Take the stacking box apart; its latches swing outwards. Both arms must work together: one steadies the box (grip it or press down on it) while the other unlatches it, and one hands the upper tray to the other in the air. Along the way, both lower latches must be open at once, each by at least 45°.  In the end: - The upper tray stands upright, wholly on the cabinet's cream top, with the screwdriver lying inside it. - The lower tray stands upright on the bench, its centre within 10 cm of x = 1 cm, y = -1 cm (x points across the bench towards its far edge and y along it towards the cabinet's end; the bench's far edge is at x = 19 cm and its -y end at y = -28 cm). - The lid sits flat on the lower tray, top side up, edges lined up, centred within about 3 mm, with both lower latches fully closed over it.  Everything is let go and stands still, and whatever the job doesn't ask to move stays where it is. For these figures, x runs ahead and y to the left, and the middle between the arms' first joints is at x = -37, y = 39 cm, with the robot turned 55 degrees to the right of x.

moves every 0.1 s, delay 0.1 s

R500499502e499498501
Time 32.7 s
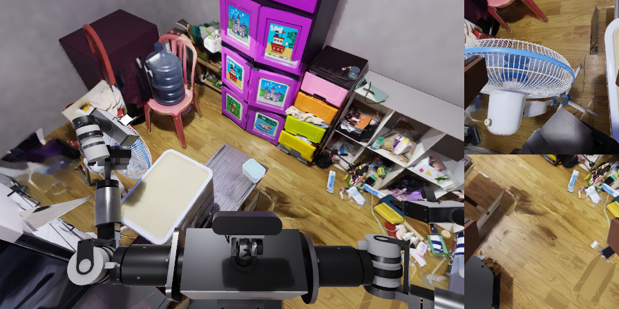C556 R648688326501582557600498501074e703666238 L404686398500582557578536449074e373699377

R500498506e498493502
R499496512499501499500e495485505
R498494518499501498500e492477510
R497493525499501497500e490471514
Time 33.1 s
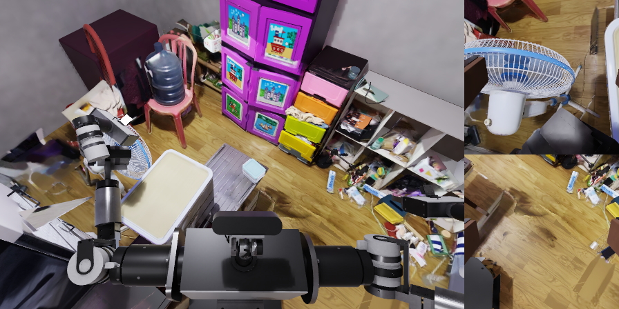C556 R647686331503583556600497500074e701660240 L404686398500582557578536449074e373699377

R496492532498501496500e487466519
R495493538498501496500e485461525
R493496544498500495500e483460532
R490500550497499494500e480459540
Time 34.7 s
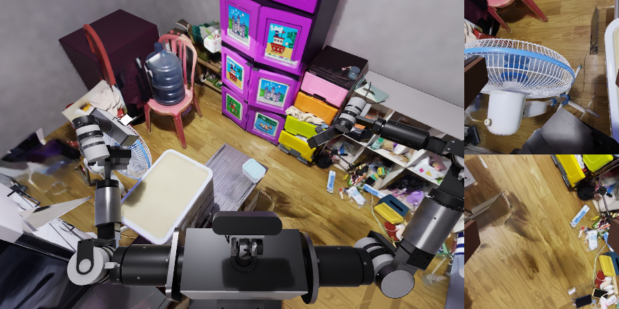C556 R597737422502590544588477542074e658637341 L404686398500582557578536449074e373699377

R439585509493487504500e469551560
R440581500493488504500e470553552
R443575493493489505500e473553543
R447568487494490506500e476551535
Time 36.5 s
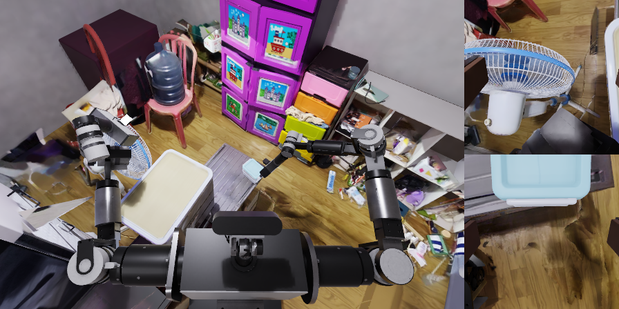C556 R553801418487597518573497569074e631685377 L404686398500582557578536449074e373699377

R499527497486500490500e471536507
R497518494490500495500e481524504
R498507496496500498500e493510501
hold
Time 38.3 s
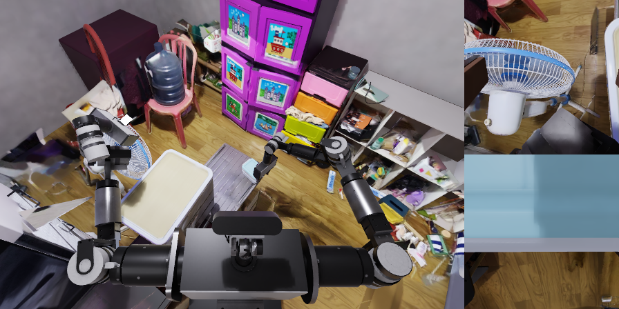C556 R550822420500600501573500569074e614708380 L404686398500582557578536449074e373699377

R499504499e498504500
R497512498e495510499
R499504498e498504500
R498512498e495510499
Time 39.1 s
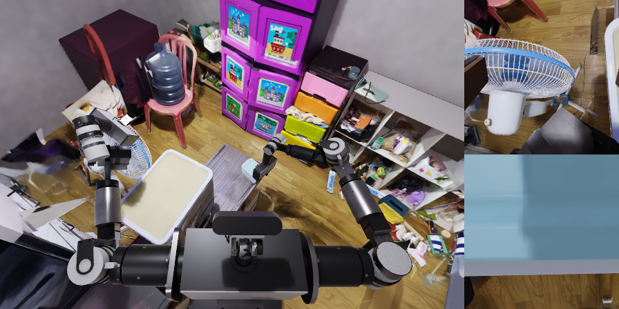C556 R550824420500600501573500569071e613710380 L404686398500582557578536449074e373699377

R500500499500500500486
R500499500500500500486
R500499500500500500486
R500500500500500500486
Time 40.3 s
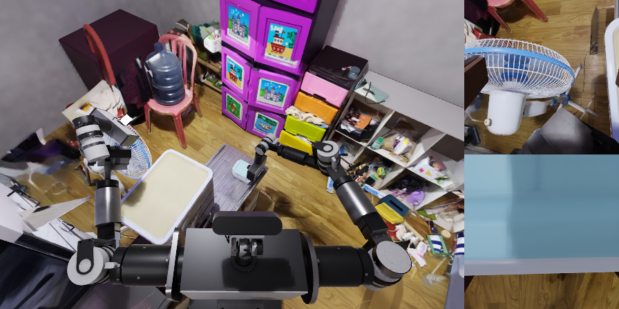C556 R535823421499600503547498588059e602717377 L404686398500582557578536449074e373699377

R465502491498479499490e468520489
R474503490498484499490e474515490
R484502492499491500490e486508494
R494501497499497500490e495503498
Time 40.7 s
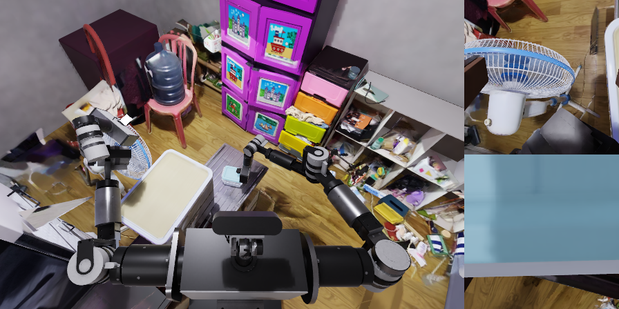C556 R524824418500600501524499597059e592723374 L404686398500582557578536449074e373699377

hold
hold
hold
hold
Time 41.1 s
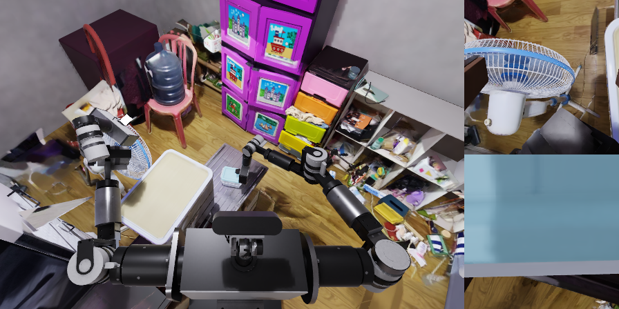C556 R524824418500600500523500597059e591724374 L404686398500582557578536449074e373699377

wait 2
L502501501e501500500
L510503503498499499500e504500501
L520507506495497498500e507499502
L528512508492496497500e511499503
L536516510490494496500e514499503
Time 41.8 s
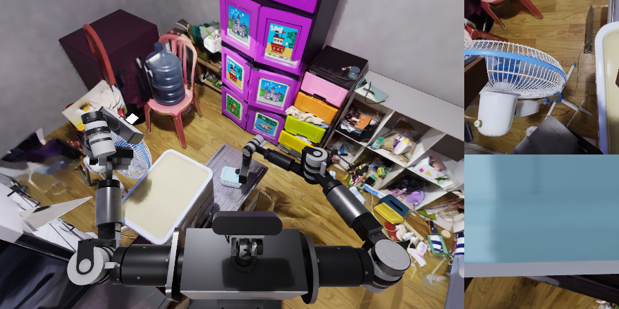C556 R524824418500600500523500597059e591724374 L412689401500586552581530449074e376698378

L544521511489492495500e518499504
L549527511487490495500e521499504
L553532510486487496500e523499504
L555537509485484496500e526499504
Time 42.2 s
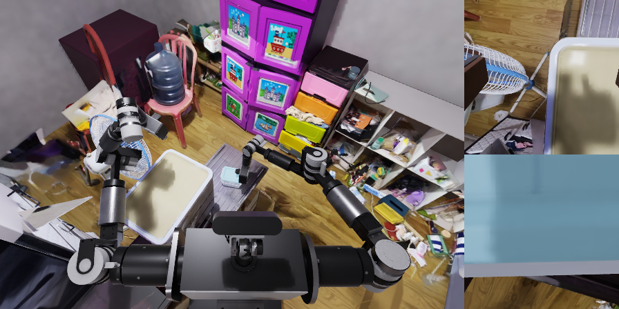C556 R524824418500600500523500597059e591724374 L433700405500594535590515459074e385698379

L557542508485481496500e528500503
L557547507485478497500e530500503
L555550506485475498500e532500502
L552552506487473499500e533501501
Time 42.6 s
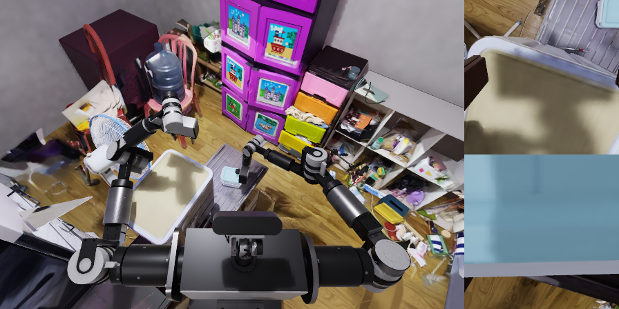C556 R524824418500600500523500597059e591724374 L458720409498599512599503489074e397697380

L549553507489470500500e533501500
L545554508490468500500e534501499
L541553510492467501500e533502498
L536552512494467502500e534503497
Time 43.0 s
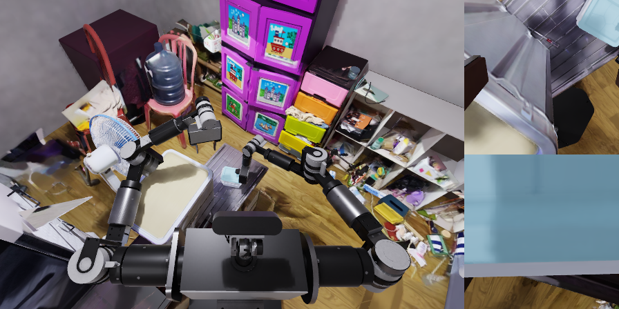C556 R524824418500600500523500597059e591724374 L478743413497600496593504537074e411698380

L531549514497467502500e532504496
L527544516499468502500e530504495
L522539518501469502500e529503494
L518535520502471501500e526504494
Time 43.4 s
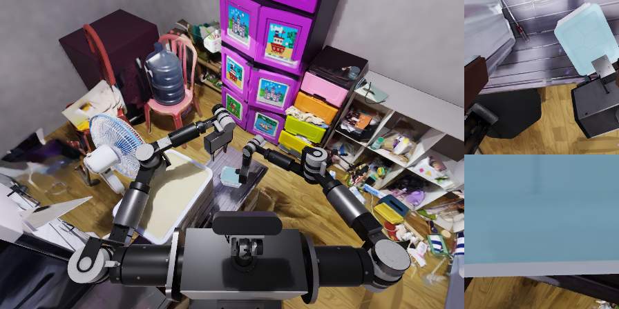C556 R524824418500600500523500597059e591724374 L490762420498600493564507577074e424699378

L515529521503474500500e523504494
L512524520504477500500e521503494
L509519518504481500500e518503495
L506513515503485500500e516503495
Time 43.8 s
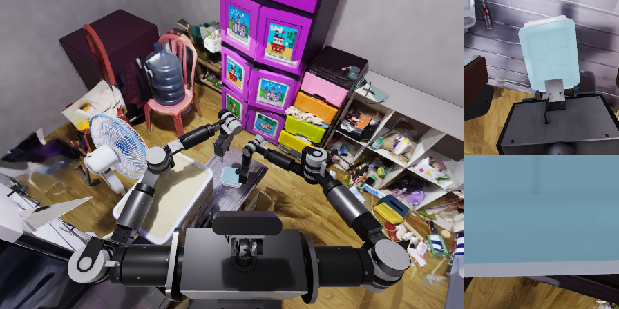C556 R524824418500600500523500597059e591724374 L496773429500600498533502594074e432701376

L504509511502489500500e512502496
L503505506502494500500e507501498
L501502502e502501499
hold
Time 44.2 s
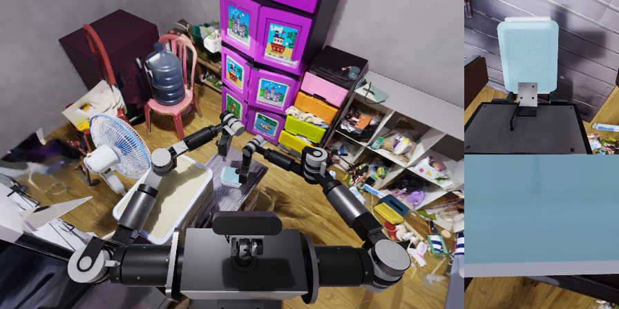C556 R524824418500600500523500597059e591724374 L497776432500600500524500597074e435701375

hold
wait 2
L502508499e502502499
L506530496501500500500e501505500
L507555490e498508501
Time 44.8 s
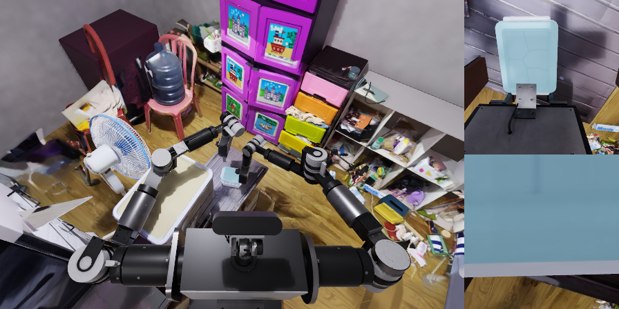C556 R524824418500600500523500597059e591724374 L499781431501600501523499597074e435703375

L501569483e497510502
L493567480e496510502
L491546485498500501500e497507501
L495519494e501504500
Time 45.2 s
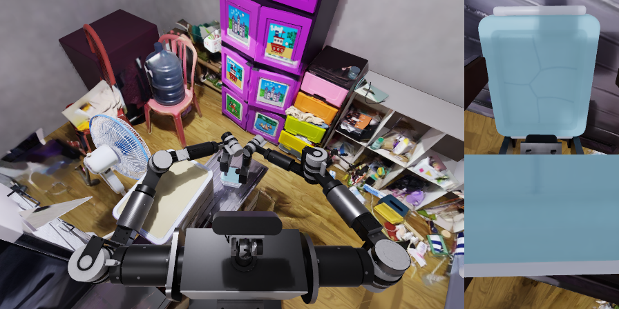C556 R524824418500600500523500597059e591724374 L498807424500600500523500597074e434706376

L499504499
hold
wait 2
L501504500e503500499
L503512499e509501497
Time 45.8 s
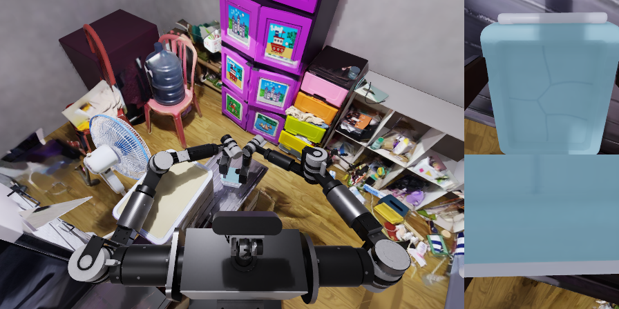C556 R524824418500600500523500597059e591724374 L498809424500600500523500597074e435707375

L503513499e510502496
L502506500e505501498
hold
hold
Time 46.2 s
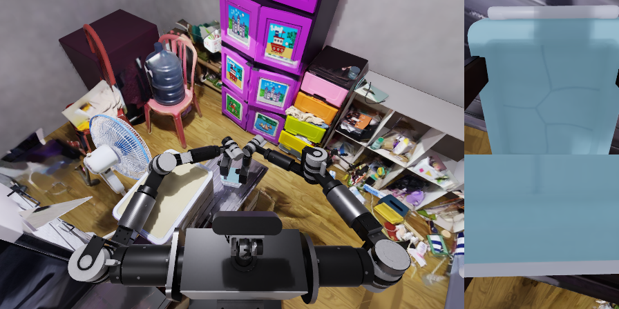C556 R524824418500600500523500597059e591724374 L498812424500600500523500597074e438707374

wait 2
R503501499e505500502
R508503498e512501504
R510504498e513501504
R506502499e507500502
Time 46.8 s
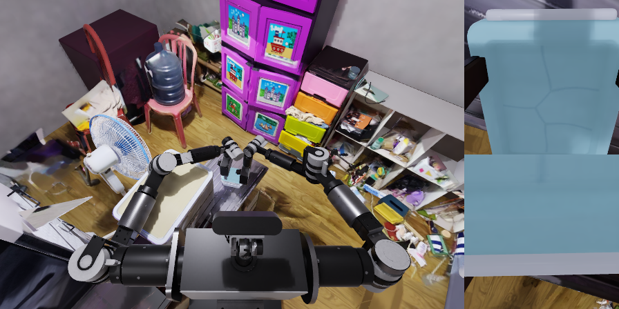C556 R525825417500600500523500597059e593724374 L499812424500600500523500597074e438707374

R503501500
hold
hold
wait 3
R503506500e502503500
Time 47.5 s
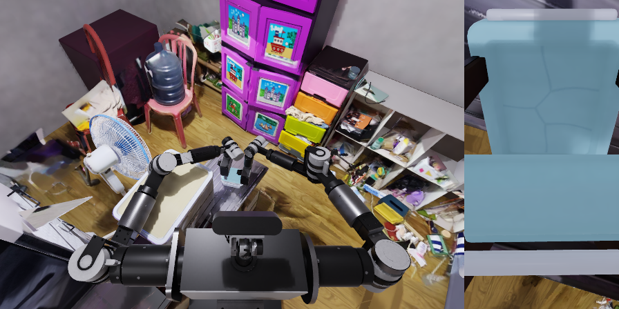C556 R526825417500600500523500597059e594725375 L499812424500600500523500597074e438707374

R506516500e503509499
R507519500e503511499
R500500500
R500500500
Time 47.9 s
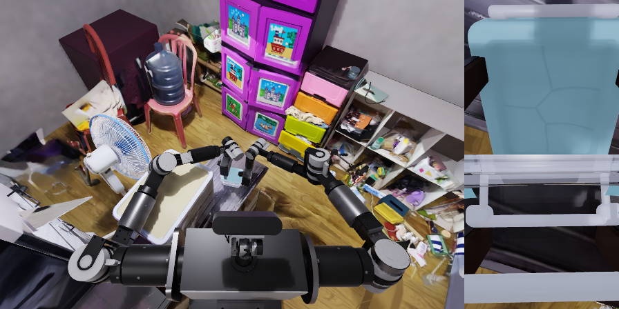C556 R528828416500600500524500597060e595727374 L498812424500600500524500597074e438707374

R501507502
R501504500
R499495500
R499496500
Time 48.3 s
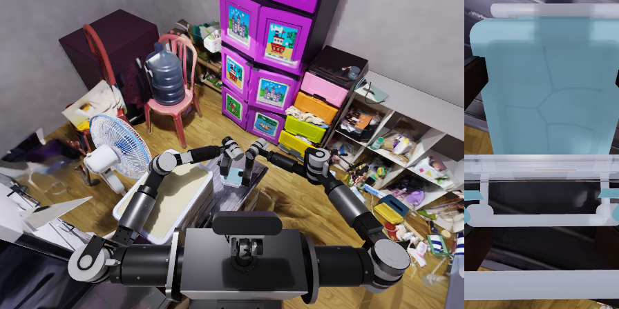C556 R528829417500600500523500597060e595727374 L498812424500600500524500597074e438707374

hold
hold
hold
R500499500500500500516
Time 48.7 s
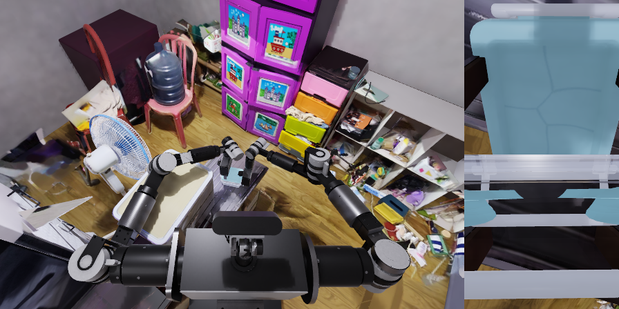C556 R528828417500600500523500597059e595726374 L498812424500600500523500597074e438707374

R500499500500500500516
R500500500500500500507
hold
hold
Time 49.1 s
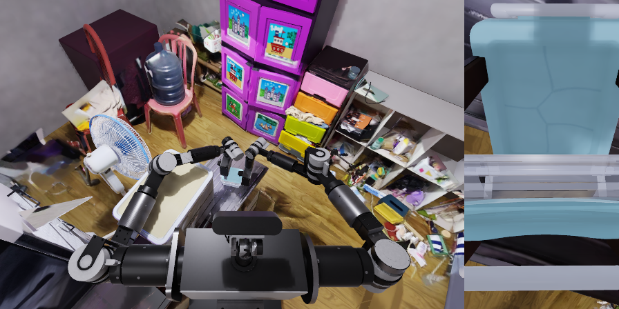C556 R528828417500600500523500597074e595725375 L499812424500600500523500597074e438707374

hold
R496486501e499492501
R489459503e496476503
R488453503e496473503
R493476502e499486502
R498495501
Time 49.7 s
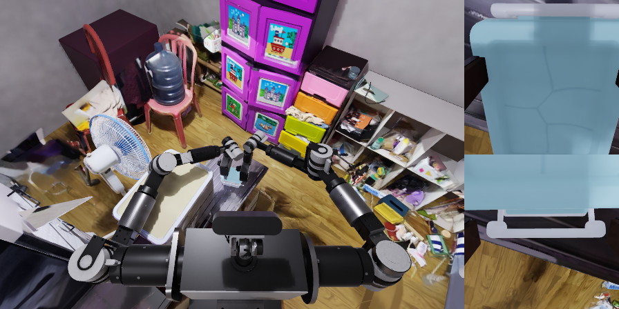C556 R524814417500600500523500597074e593719375 L499812424500600500523500597074e438707374

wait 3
R499500500e500500500
R498500501e498500499
R497500502e497500499
R498500501e498500499
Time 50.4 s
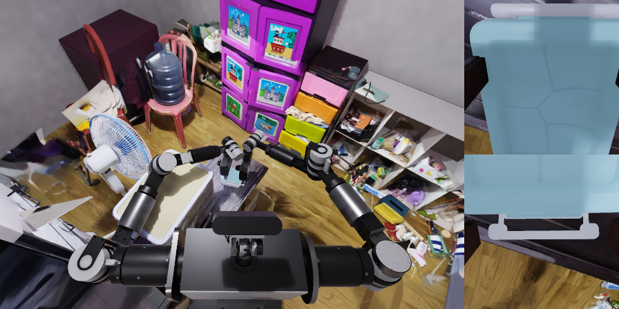C556 R524814418500600500523500597074e593718375 L498812424500600500523500597074e438707374

hold
hold
hold
hold
R500500500500500500460
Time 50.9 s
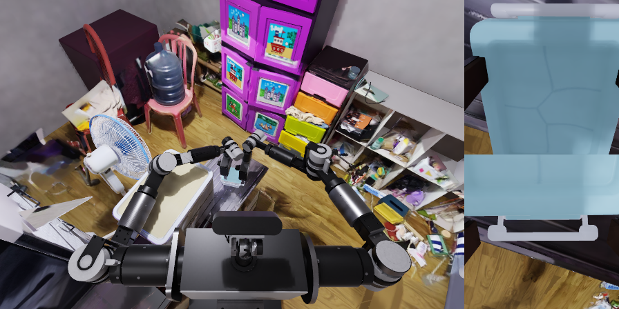C556 R523814418500600500523500597074e592719375 L498812424500600500523500597074e438707374

R500500500500500500460
R500500500500500500460
R500500500500499500461
R500500500500499500472
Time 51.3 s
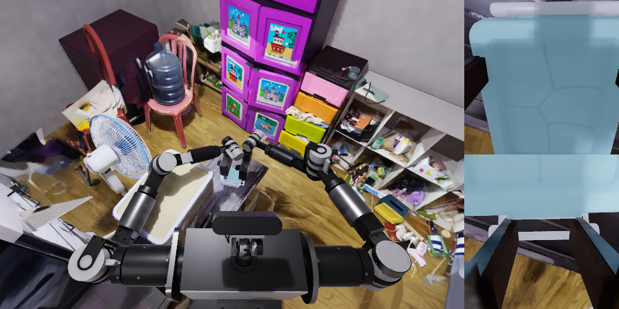C556 R523814418500600500523500597029e592719375 L498812424500600500524500597074e438707374

R500500500500499500472
R500500500500500500472 L497498500e498494501
L489494502e496480501
L477490505e494466501
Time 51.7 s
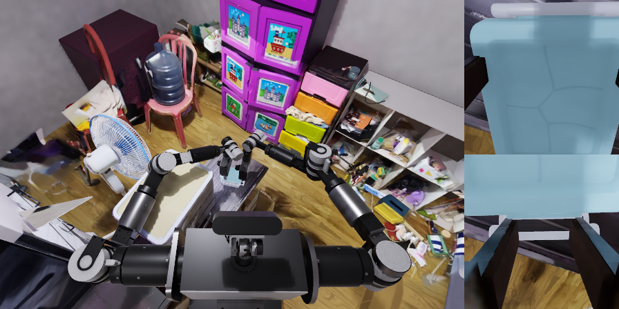C556 R523814418500600500523500597029e592719375 L497811423500600499523501597074e437702374

L468486508e493458500
L466485510501498500500e493461498
L475488508501497500500e495474498
L489494504e498490499
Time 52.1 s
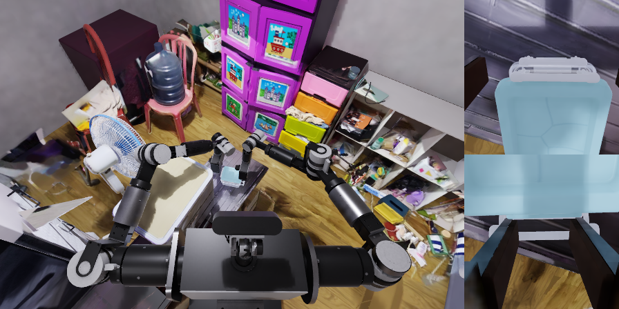C556 R523814418500600500523500597029e592719375 L485806426501600500521500598074e435690374

L498498501
L500500501
hold
hold
